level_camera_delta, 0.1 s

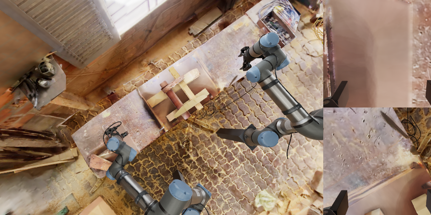R 552 1069 440, -1 100 1, 6 1 -100, 88. L -327 1276 -86, -11 99 9, 84 5 55, 87. Camera 1370, 0 99 12, 100 0 0

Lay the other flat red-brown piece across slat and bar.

R500500500500500500500 L440508422503472501501
